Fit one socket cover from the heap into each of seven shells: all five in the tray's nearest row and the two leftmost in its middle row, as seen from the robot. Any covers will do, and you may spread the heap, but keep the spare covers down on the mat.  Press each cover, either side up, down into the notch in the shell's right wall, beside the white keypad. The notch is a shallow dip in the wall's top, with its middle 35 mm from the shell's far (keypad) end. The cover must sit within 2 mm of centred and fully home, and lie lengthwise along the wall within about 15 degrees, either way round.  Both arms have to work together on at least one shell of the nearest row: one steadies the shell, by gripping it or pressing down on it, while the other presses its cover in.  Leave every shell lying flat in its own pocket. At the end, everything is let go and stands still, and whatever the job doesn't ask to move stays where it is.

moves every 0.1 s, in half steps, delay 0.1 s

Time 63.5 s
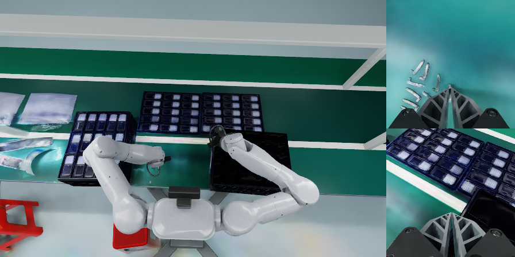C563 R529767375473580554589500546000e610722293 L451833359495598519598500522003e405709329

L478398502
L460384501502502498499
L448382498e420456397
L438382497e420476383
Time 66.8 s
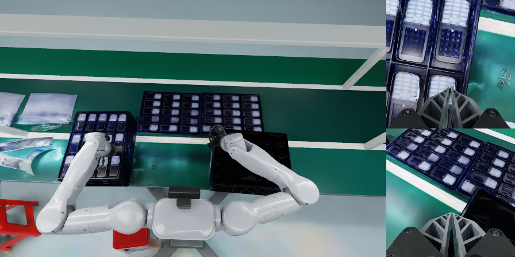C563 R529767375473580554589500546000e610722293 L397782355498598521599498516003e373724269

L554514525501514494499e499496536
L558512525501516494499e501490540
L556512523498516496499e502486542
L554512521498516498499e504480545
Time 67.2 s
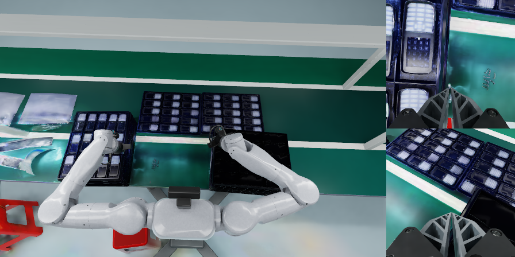C563 R529767375473580554589500546000e610722293 L407785360504598521600495507003e373722275

L547512518498516500499e505472541
L539508515500516502499e507460539
L525502516501514506499e509450533
L509498515501512508499e512446529
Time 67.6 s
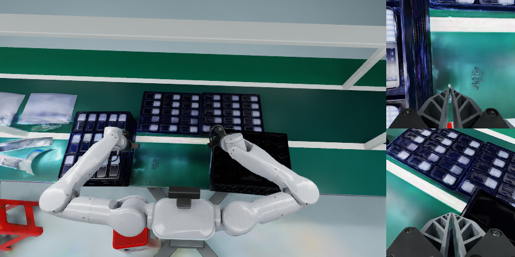C563 R529767375473580554589500546000e610722293 L417787363506598519600494495003e375716283

L493498509499510510499e512444521
L477496506499506512499e515440513
L464492503501502514499e516436503
L448486500501500514499e519436494
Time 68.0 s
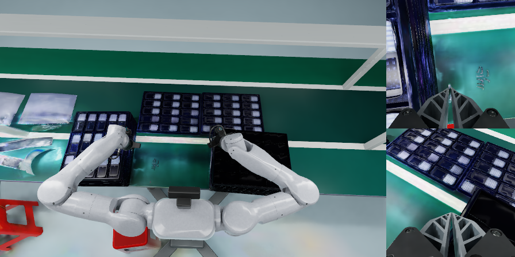C563 R529767375473580554589500546000e610722293 L414787364500598518599502488003e378703287

L434482494501498514499e519436484
L422478491501492514499e520438476
L417472485503490514499e521442468
L411468480503488512499e519446461
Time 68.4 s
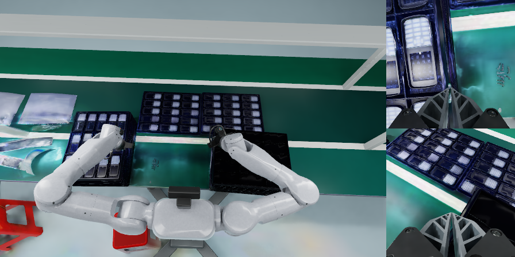C563 R529767375473580554589500546000e610722293 L402784363491598518599510491003e381692284

L412466474503486510499e520452458
L412466472505484510499e520458454
L418468469505484506499e520464454
L427470466504484504499e518472455
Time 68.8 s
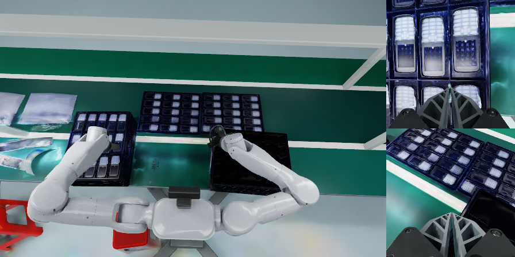C563 R529767375473580554589500546000e610722293 L383777357483597519598517502003e385682274

L433472464504484504499e516478457
L445476467504488502499e513482461
L456482472504490502499e511488469
L468486479504492502499e508492477
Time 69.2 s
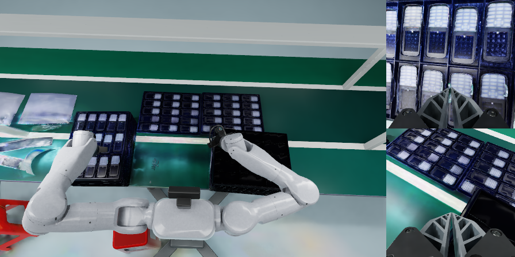C563 R529767375473580554589500546000e610722293 L372772350479596520597520511003e388678268

L483492489e505496486
L494498496e502498494
hold
hold
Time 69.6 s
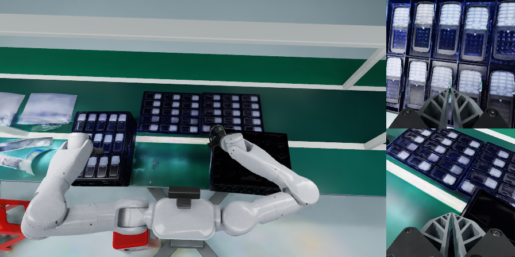C563 R529767375473580554589500546000e610722293 L370771349478595520597520513003e389678265

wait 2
L486510501501498494499
L472520500499498488499
L444538499499498486499e484520519
L426550502501498486499e483520533
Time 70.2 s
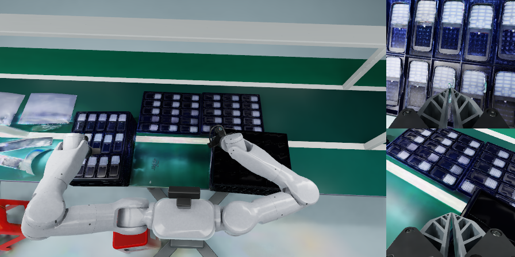C563 R529767375473580554589500546000e610722293 L364775350485596521598513512003e386681267

L424558496497498488499
L436560497497498486499
L460546499499498486499e489518539
L476534498499498486499e499504540
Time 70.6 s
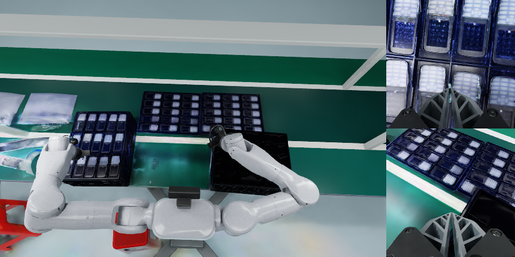C563 R529767375473580554589500546000e610722293 L352785350495598521599503513003e383686272

L484516495497498494499
L492506499
hold
hold
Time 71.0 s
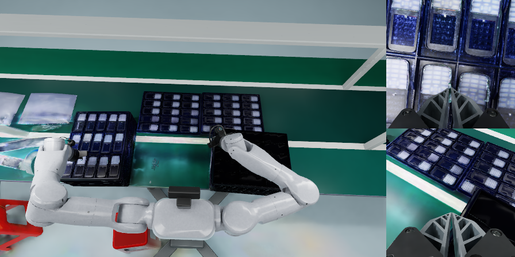C563 R529767375473580554589500546000e610722293 L350787349497598520599500513003e383686276

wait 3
Le512482519
Le527464538
L497500494e536458549
L497502494e539460556
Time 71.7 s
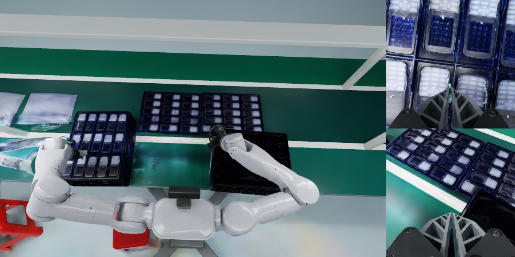C563 R529767375473580554589500546000e610722293 L350787350498598521599500514003e386682281

Le545462564
Le550466572
Le554470577
Le557476581
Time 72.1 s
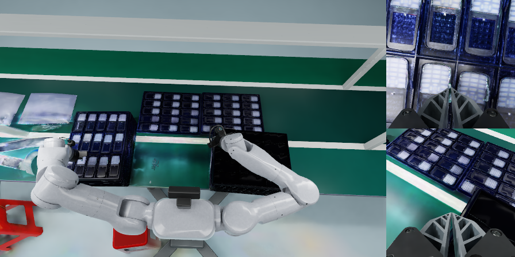C563 R529767375473580554589500546000e610722293 L350787349498598520599499514003e392677290

L502500504
L502500504
L505498510
L503498508
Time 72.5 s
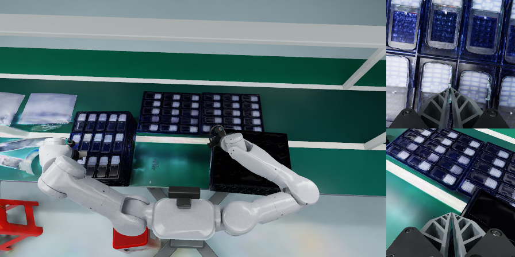C563 R529767375473580554589500546000e610722293 L350787349497598519599500514003e396675296

L500498504
hold
hold
hold
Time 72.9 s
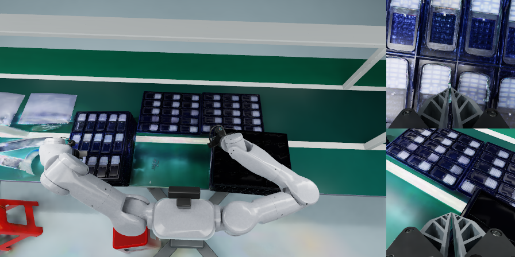C563 R529767375473580554589500546000e610722293 L350787349497598520599500514003e398675298

hold
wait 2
L500516500
L500530500
L504528500
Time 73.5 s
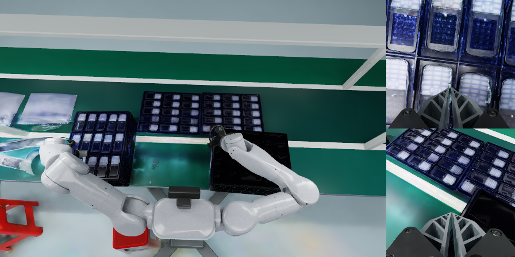C563 R529767375473580554589500546000e610722293 L350790349497598520599500514003e397676298

L504520502
L502518502
L500518502
L500516502
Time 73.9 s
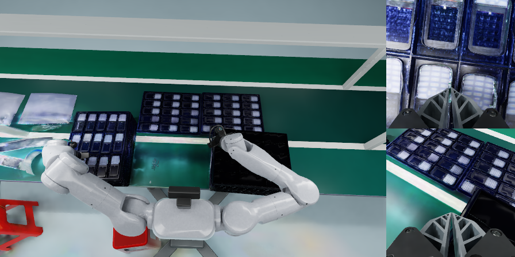C563 R529767375473580554589500546000e610722293 L350793349497598520599500514003e396678299

L500512502
L500512500
L500512502
L500508502
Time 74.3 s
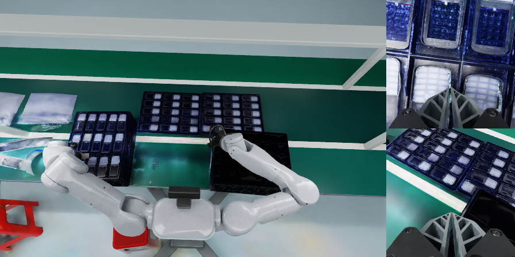C563 R529767375473580554589500546000e610722293 L349795349497598520599500514003e395679300

L502508500
L502510500
L504508500
L504506500
